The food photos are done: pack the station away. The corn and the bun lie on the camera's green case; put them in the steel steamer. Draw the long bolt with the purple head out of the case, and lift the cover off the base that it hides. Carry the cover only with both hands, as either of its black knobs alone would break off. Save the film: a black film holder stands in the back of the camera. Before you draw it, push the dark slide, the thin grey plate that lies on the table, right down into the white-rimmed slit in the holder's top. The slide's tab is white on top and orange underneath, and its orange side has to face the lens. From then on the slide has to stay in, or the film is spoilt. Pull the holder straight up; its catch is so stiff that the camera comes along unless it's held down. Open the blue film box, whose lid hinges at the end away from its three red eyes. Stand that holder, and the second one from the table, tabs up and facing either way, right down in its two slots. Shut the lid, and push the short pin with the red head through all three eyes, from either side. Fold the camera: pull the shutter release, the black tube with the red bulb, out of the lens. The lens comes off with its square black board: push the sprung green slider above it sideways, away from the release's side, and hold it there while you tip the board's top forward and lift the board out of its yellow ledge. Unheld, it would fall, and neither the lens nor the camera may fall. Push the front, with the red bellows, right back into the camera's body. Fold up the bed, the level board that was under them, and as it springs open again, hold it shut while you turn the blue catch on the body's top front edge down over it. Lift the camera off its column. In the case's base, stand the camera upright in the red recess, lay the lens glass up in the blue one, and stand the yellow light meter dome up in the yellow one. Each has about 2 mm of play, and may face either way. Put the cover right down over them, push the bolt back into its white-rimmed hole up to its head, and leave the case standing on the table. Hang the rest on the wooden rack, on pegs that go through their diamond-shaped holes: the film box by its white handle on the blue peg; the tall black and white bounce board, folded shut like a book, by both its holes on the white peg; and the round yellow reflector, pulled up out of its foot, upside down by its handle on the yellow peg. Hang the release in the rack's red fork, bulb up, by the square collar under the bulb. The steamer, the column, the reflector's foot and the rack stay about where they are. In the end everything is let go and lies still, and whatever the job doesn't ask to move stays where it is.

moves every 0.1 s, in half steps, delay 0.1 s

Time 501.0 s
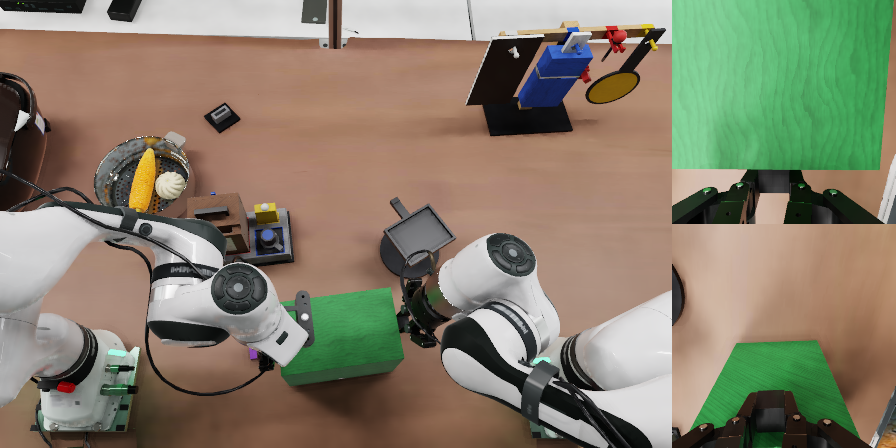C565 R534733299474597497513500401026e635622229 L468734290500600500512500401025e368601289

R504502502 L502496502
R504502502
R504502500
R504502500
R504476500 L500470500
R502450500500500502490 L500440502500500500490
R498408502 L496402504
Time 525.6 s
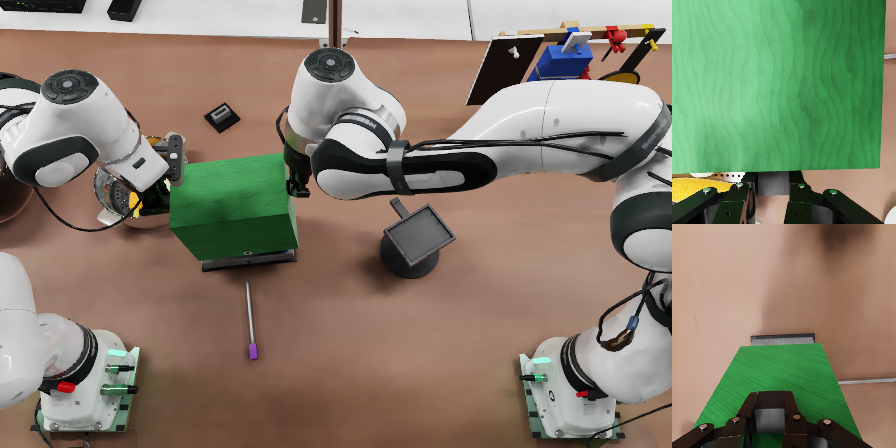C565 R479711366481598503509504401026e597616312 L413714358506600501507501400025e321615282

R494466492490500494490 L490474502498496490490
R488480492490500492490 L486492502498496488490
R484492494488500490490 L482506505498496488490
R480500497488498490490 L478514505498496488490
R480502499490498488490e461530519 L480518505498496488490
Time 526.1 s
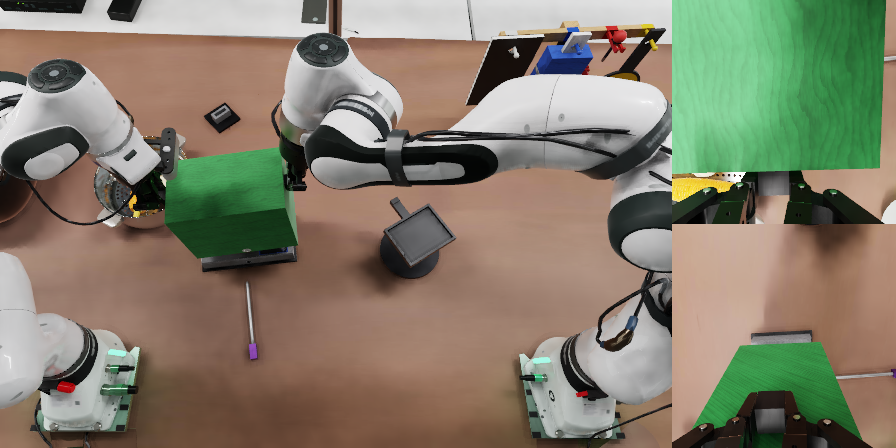C565 R478707366483598501508502400026e596617312 L412712359508600499506499400025e319616281

R482504499492498488490e460528513 L480518505500494488490
R482502499494498490490 L480514507502494488490
R482504499492498492490 L480514507502496490490
R482504499492498492490 L480512507502496490490
R482504501492498492490 L480512507502496490490
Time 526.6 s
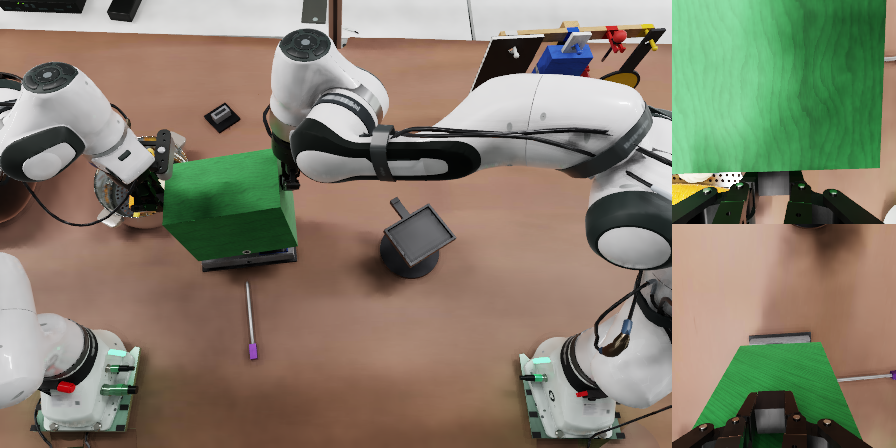C565 R476708367487599499509500400026e592620314 L411716359512599496507496400025e318617282

R482502501494498494490 L480506509504496492490
R486500498496498494490 L482502507506494494490
R488500498496498496490 L486498506506496494490
R490498498 L486496506506496496490
R490498496 L488494506506496496490
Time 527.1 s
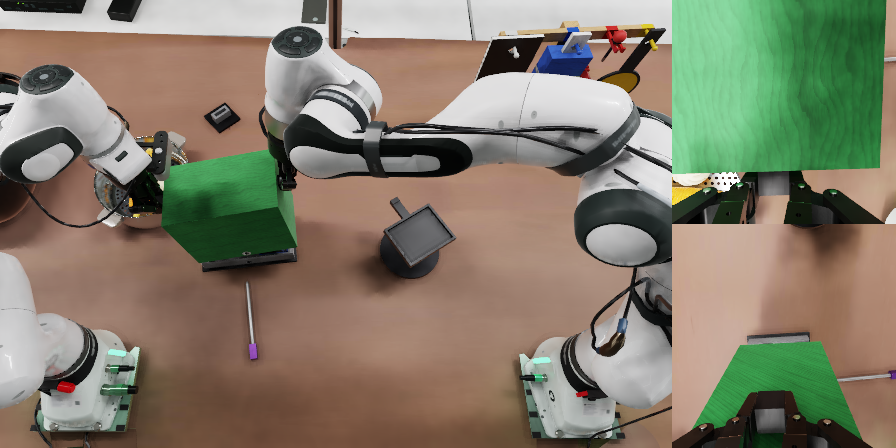C565 R475709367488599497509498400026e590622316 L410718359514599495507494400025e318617281

R490498496 L488494506506496496490
R492498496 L488494508506496496490
R494500496 L490494508506496496490
R498504496 L492494510506496498490
R502504496 L496494510
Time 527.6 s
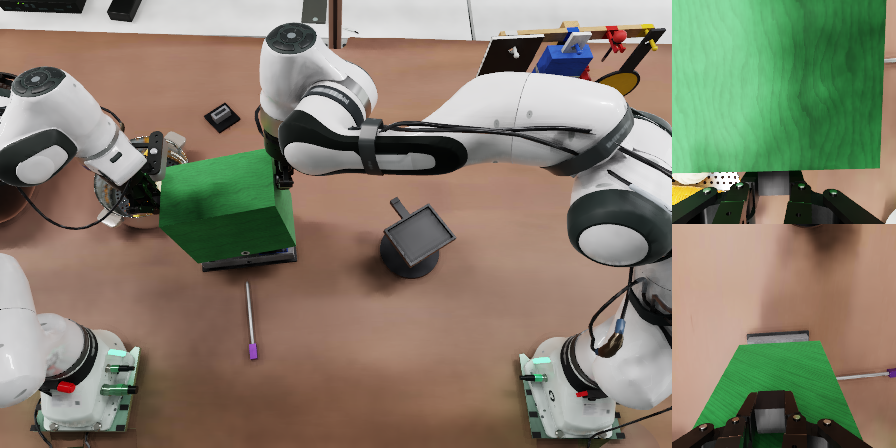C565 R474708367489599496509497400026e588623316 L408718359516599496508495400025e316619279

R504504496 L500496508
R506504494 L500498506
R506502494 L500500506
R504502494 L500500504
R504500494
R506530496498500504490 L502516506498498508490
R510560498498500510490 L502534508498500512490
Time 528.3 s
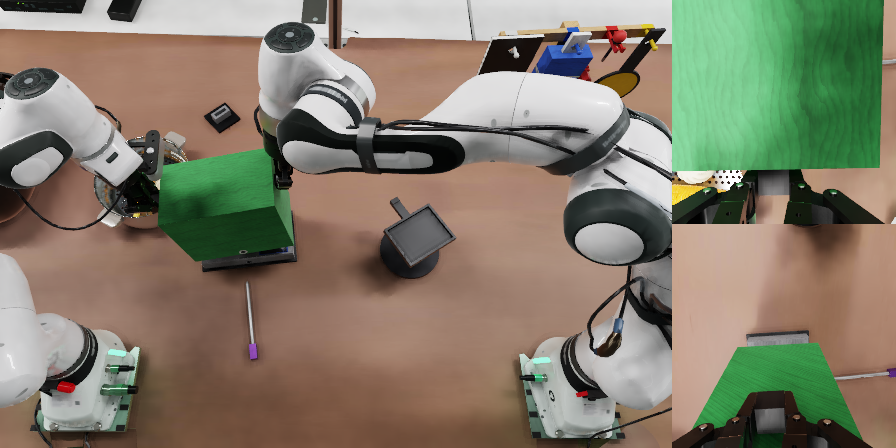C565 R473709368490599496509497400026e588624317 L408717360517598498508497400025e315619278

R512584500496500514490 L504548510496500516490
R512578500496500514490 L506554510496500514490
R512560500496500510490 L508552510496500512490
R508540498498500508490 L506548508496500510490
R504530496498500508490 L502544506496500508490
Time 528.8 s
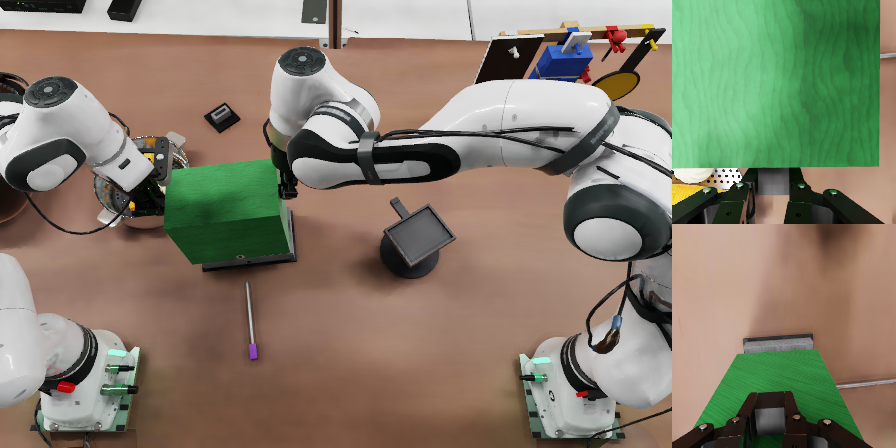C565 R475721368487599495508496400026e589624318 L409723360513599499508497400025e319616281

R500518496498498508490 L498534506496500506490
R500512496498498508490 L498526504496500504490
R502512496498498506490 L500524504
R502512496498498506490 L500524504
R508512492498498506490 L506522500
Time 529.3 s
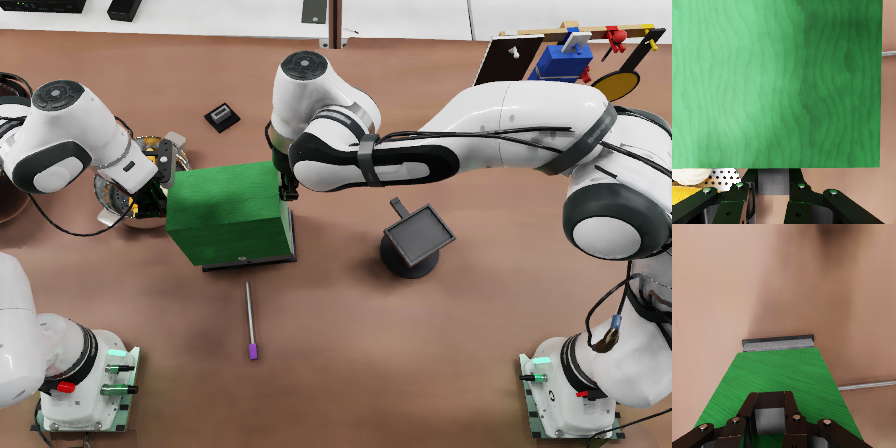C565 R475722368486599495508496400026e589624318 L409725360512599498509497400025e321615283

R514512488498498506490 L512522496
R519512481 L518520491
R527512477 L524520487
R531512473 L530520483
R535512471 L531518479
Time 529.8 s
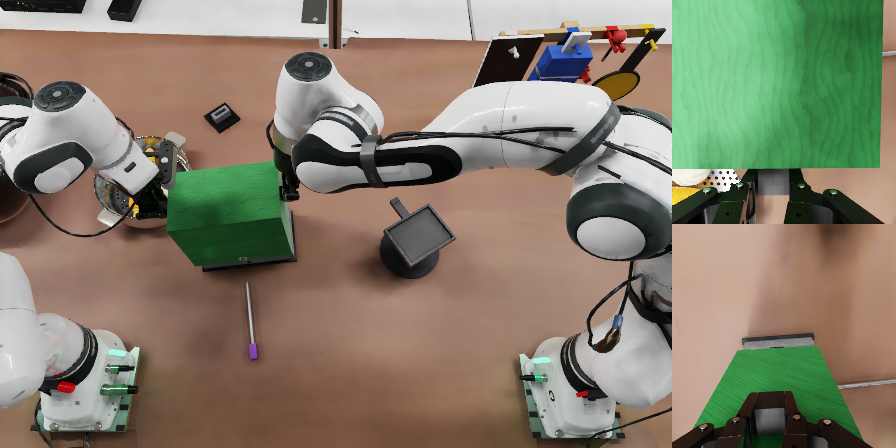C565 R475722368485599495508497400026e590623318 L409726360512599498509497400025e321615284

R529512475 L526516483
R521512479 L520516487
R517512478500498506490e515478476 L514518488500500508490
R515514476502500510490e517474472 L512520486502500510490
R513520476506500510490 L510524486504500510490e526484515
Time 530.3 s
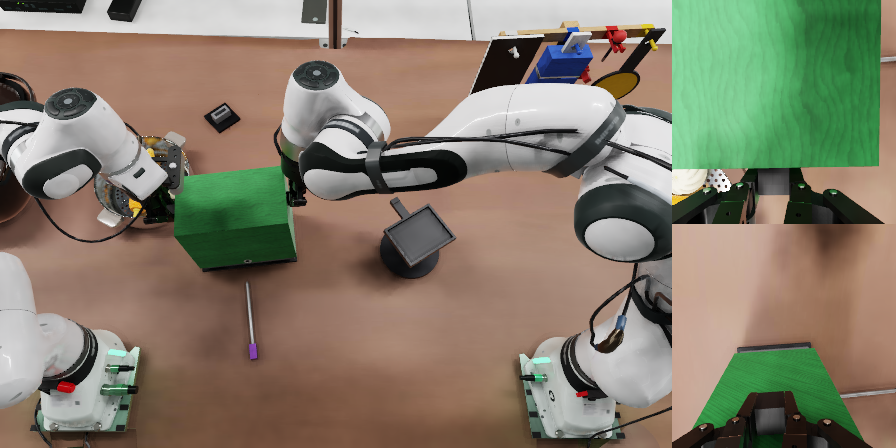C565 R478726366485599495509497400026e591622317 L412728358511599499509498400025e323614286

R511524476508500512490 L508528486504500512490e526484515
R504522484506500510490 L502530494502500510490
R498518490504500508490 L496532500500500508490
R494516494 L490532502498500506490
R492512494 L490528502
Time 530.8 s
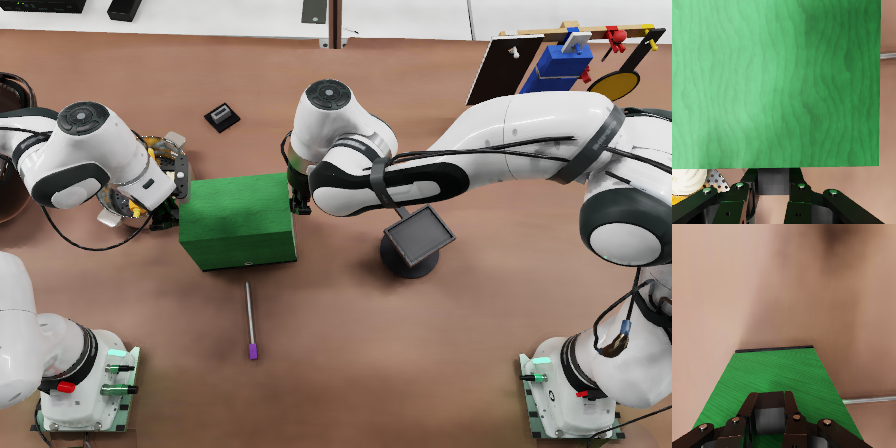C565 R479731365481598498509500400026e592620315 L413731358508600502508501400025e325612287

R492512494 L488530502
R494518494 L492530502
R496524494 L492534502
R496530494 L494538500
R496530492 L494540498498502506490
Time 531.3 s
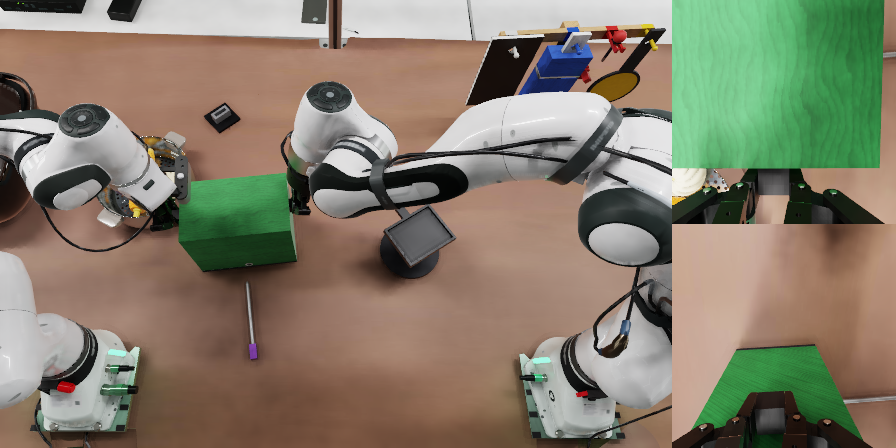C565 R479732365481598499508501400026e591621315 L413733358509600502509502400025e326612288

R496532490 L494540496496502506490
R496530488 L494538492496502506490
R496530488 L494538492496502506490
R496530488 L494538492496502506490
R496530488 L494538492496502506490
R496530488 L494538492496502506490
R496530488 L494538492496502506490
R496530488 L494538492496502506490
R496530488 L494538492496502506490
R496536488 L494546492496502506490
R496542488 L494552492496502506490
R496546488 L494554492496502506490
R496552488 L494560492496502506490
R496558488 L494566492496502506490
R496562488 L494570492496502506490
R496562488 L494570492496502506490
R500500500500500500490 L500500500500500500490
hold
L500498498
L498498498
L498496496
L498494494
L496494494
L496494494
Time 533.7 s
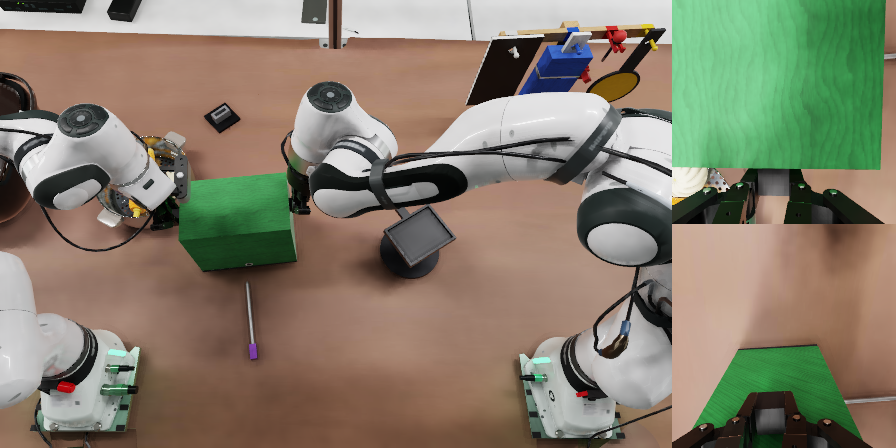C565 R479732366480598499508501400026e591621315 L413733359509600503509502400025e326612288

L496494494
L496494494
R500500500500500500531 L496494494500500500531
R500500500500500500531 L496494494500500500531
R500500500500500500531 L496494494500500500531
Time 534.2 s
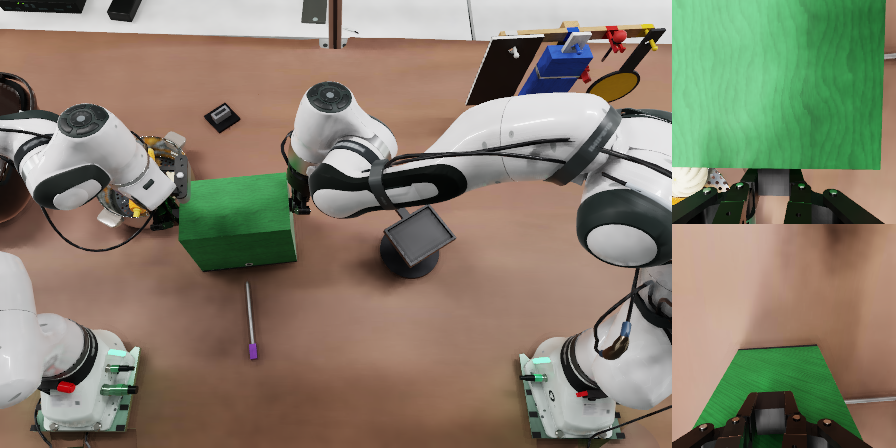C565 R479732366481598499508501400030e591621315 L413733359509600503509502400030e326612288

R498500498500500502522 L498496492498500500522
R494498496500500502510 L500500488498500500510
R492498494 L502502488
R494498496 L504504492
R494498496 L504504494
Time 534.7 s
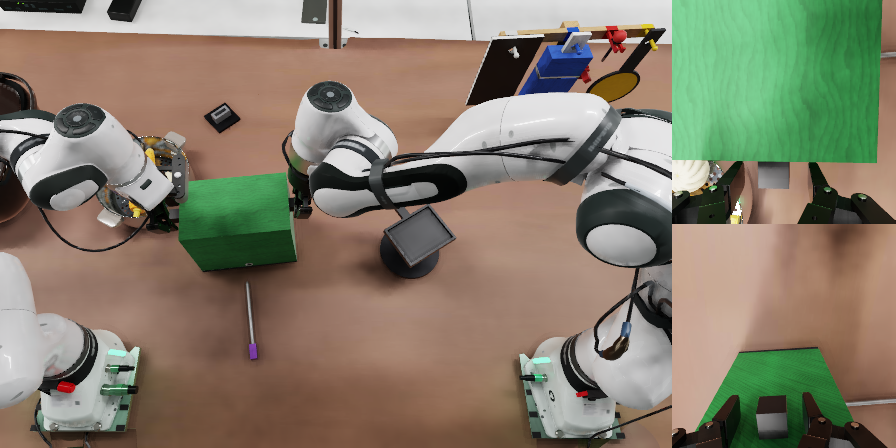C565 R479732366481598499508501400057e591621315 L412732358509600503510503400056e325612286

R496498498 L504502498
R496498500
R496498500
hold
hold
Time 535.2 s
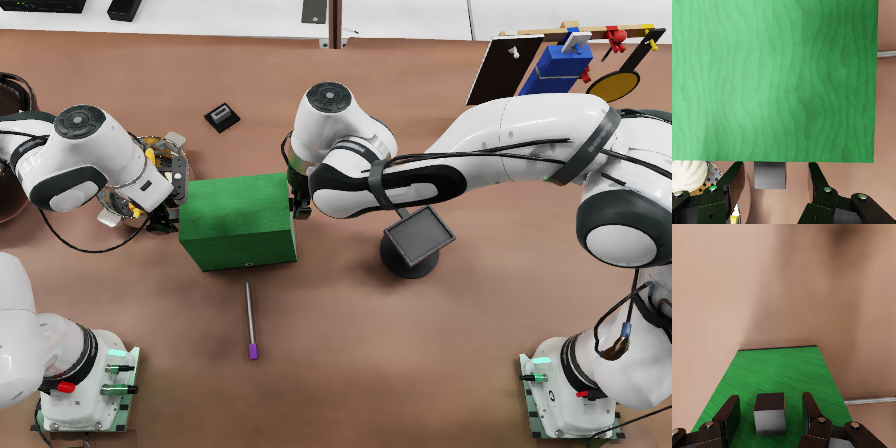C565 R479732366481598499508501400057e591621315 L412732358509600503509502400056e324612286

hold
R506472502 L500472500
R512444502 L498442498
R518418501 L496414498
R526400499 L496396498
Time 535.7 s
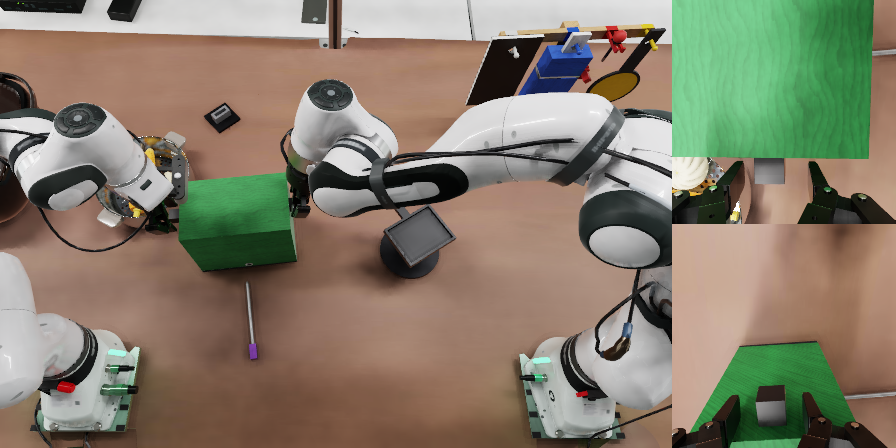C565 R478729366479598500507501400057e592620314 L412729358507600503509503400056e323613285

R498404496498498508500 L500406490498488504486
R468416493497496518500 L503422480498478512486
R466448495496496516500 L505452482498480512487
R446474498497496522500 L509476480498478516500
R428488500497496528500 L511492480497476520500
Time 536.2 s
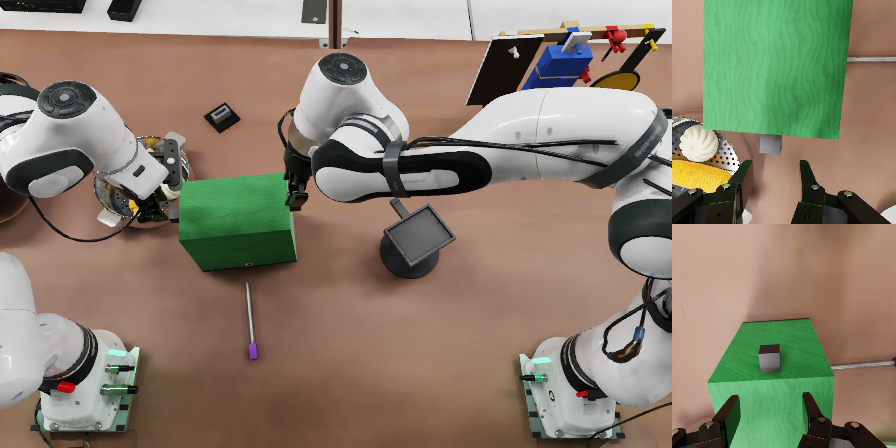C565 R475713364471596499508501400057e596616310 L412715355502600505518504402042e319617280

R418496500497496530500 L513498480497474522500
R410506499495496532500 L519502479497474524500
R404510499495496534500 L525504477497472526500
R406510501495496532500 L527506477497474526500
R424530504495498524500 L537504461501470526500
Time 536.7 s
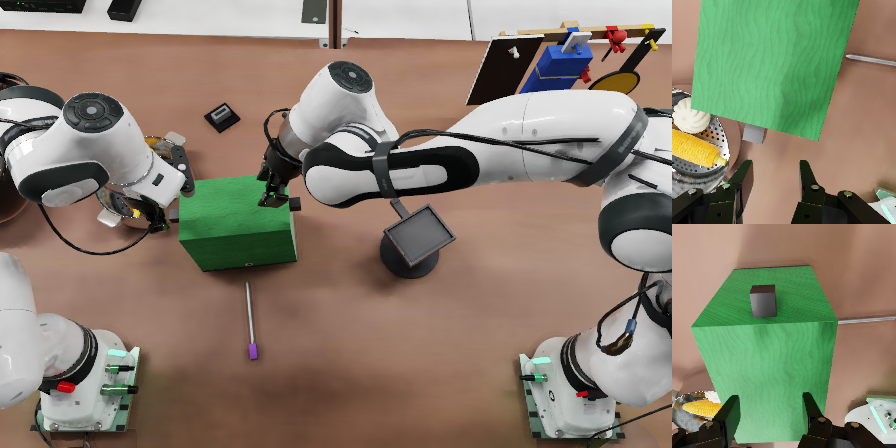C565 R461711363452588496509501400057e594618313 L413714349491599505534508406042e323614280

R438546506497498518500 L547502447505466526500
R456542507496498512500 L543500453503472522500
R468528507498498508500 L544500445505472520500
R476510509498498506500 L548500439507470518500
R480496507 L548500441506472516500
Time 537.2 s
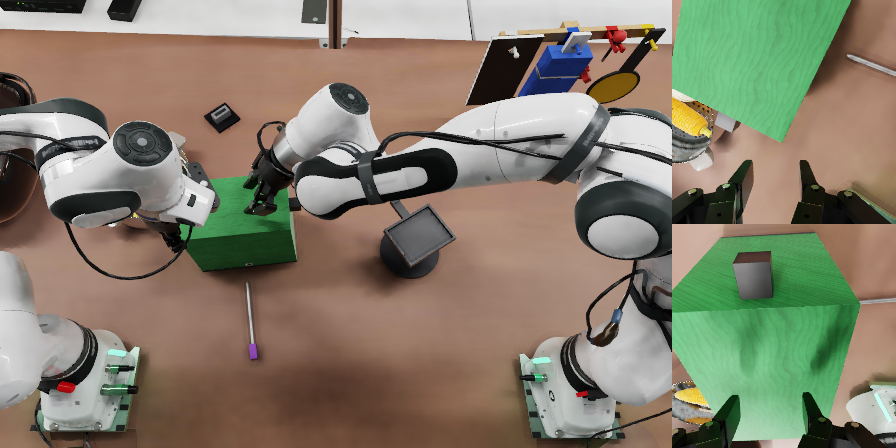C565 R454719362445583495509500400057e591623318 L418713339478597508551518416042e332609281

R482492507 L552500433508472514500
R484494504 L556502428508472512500
R486498504 L556502424508472512500
R488500504 L558504422510472510500
R490502504 L560506420512472508500
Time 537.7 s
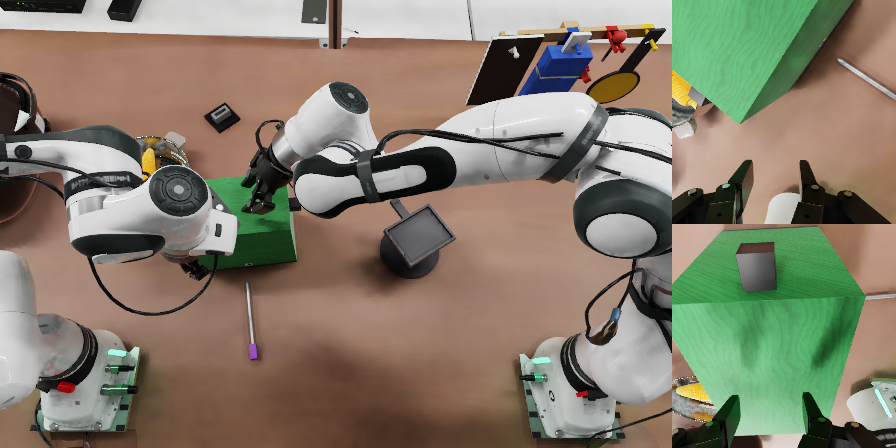C565 R452718363443582495509501400057e590623319 L426712325471595512565529429042e338606281

R494504502 L560506418514472506500
R496502500 L562510416514472502500
L562512414516470500500
L556512422512474498500e564486494
R504498496 L558518422514474494500e562486492
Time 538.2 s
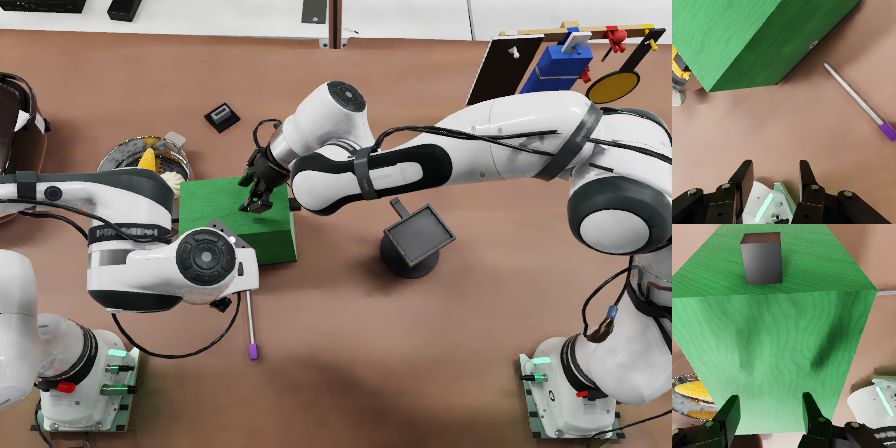C565 R451718363442582495510500400057e590625320 L434713310470593520577536448042e344605280

R504500496 L562522420516472490500
R504500498 L556522436512476492500
R504500498 L556532434514474488500
R504498500 L560540430516472484500
R504498500 L550536445510480488500
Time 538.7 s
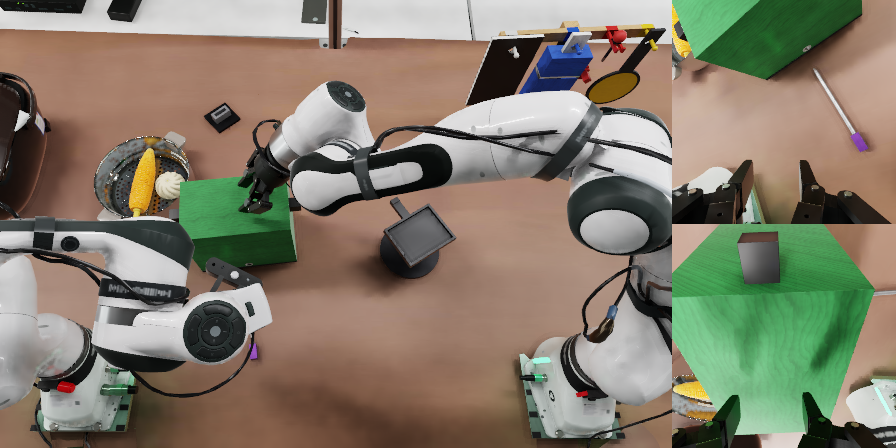C565 R451718363443582494510500400057e589625320 L441714298473592529587536467042e349604278

R504498500 L548550445510480486500
R504498500 L551562447513476482500
R504498500 L543556459510482486500
R504498500 L537572469512484486500
R504498500 L533586481514484484500
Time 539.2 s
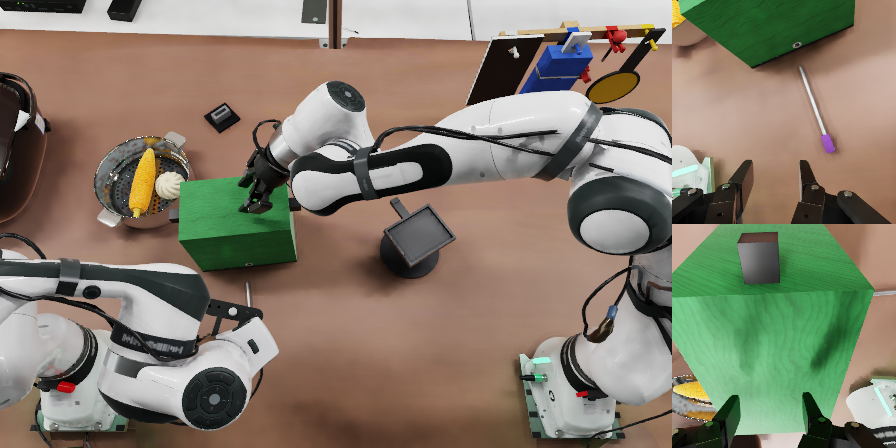C565 R451718363443582494510500400057e589625320 L447721287479591536595527485042e354603276

R504498500 L532588489514484484500
L528598487514484484500
L528604485513484482500
L526602483513486482500
R504502500 L524610483511486482500
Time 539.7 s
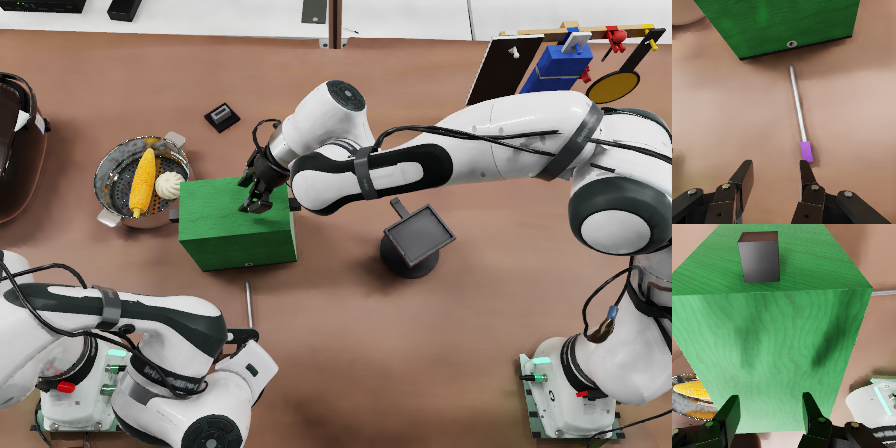C565 R451718363443582494510500401057e590624320 L450734285487588545599514501042e365602276

R504502500 L522610483508488484500
R504502500 L520606483504488488500
R504502500 L515594482500490492500
L514582488498494496500
L516568490
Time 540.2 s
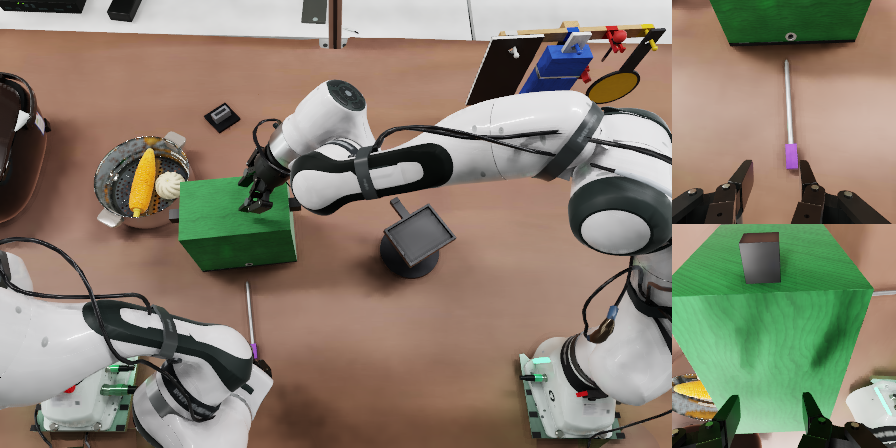C565 R451718363443582494510500400057e590624320 L451749285493584553599501511042e381603281

L518558493494500500500
L518550495492500500500
L516546496492500500500
L516544496492502500500
L514544496492502502500
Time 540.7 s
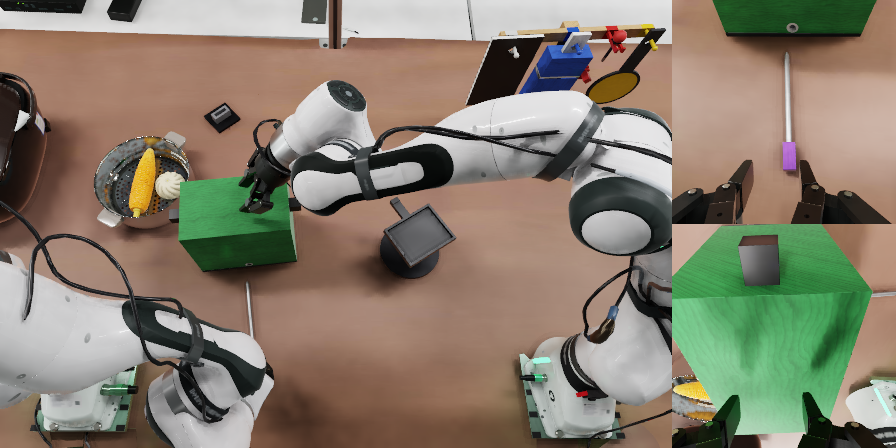C565 R451718363443582494510500401057e590624320 L452755285494584554599499513042e389605284

L512544496492502502500
L512542496492502502500
L512538492492502502500
L512534490492502502500
L512530490492502502500
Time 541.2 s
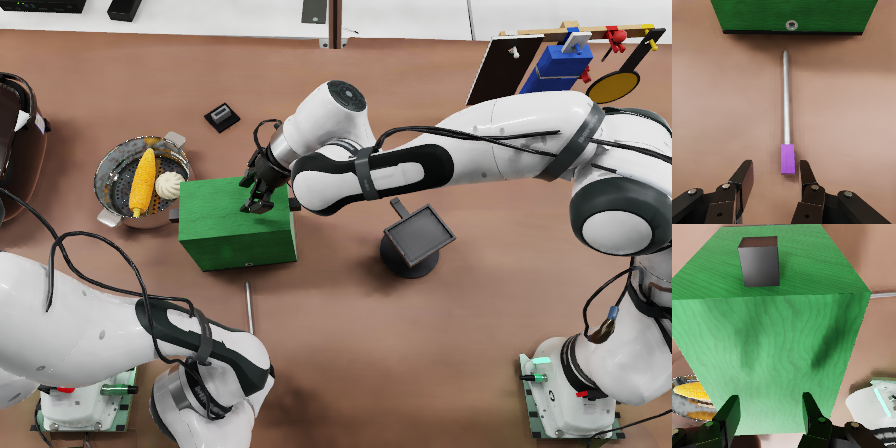C565 R452718363443582494510500401057e590624320 L452757287494583555599498513042e392606286

L512528490492502502500
L512528490492502502500
L512526490492502504500
L508526490492502504500
L504520492494502504500
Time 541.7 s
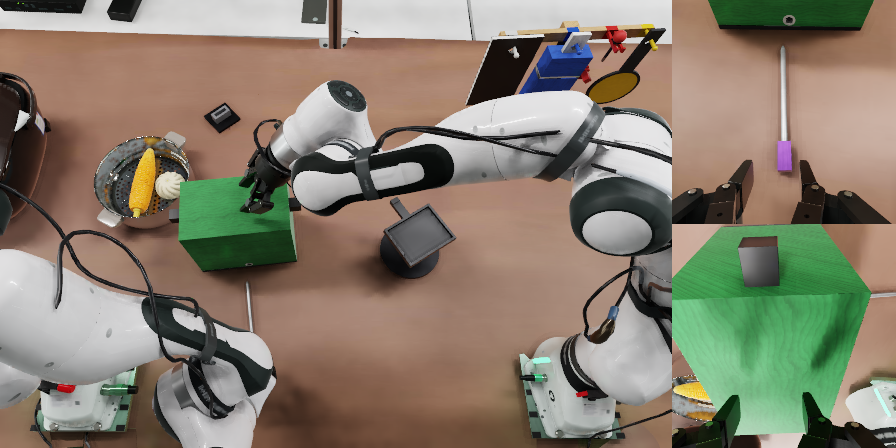C565 R452718363443582494510500401057e590624320 L453759286495584554599498513042e394606287

L502514496
L500504498
hold
L502492502
L500492502
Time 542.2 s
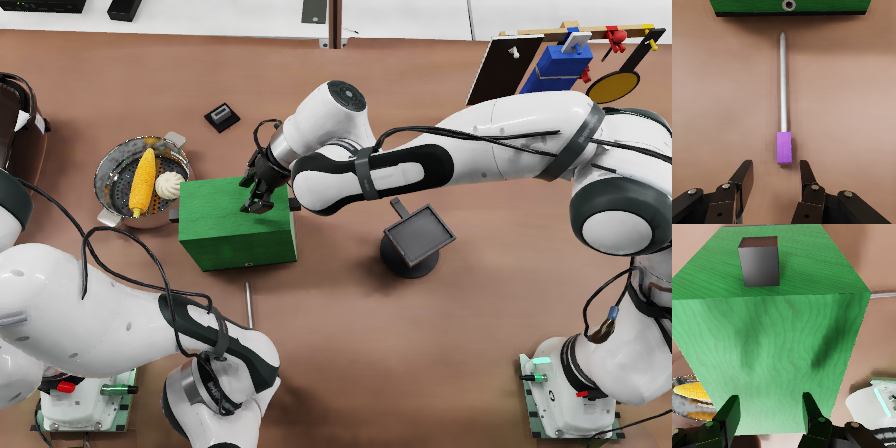C565 R452718363443582494510500400057e590624320 L453762285493586551599501513042e398608289

L500492502
L500492502
L500492504
L500492504
L500492504
L500492504
L500492502
L498494502
L496496502
L494498502
L492500502
L492502502
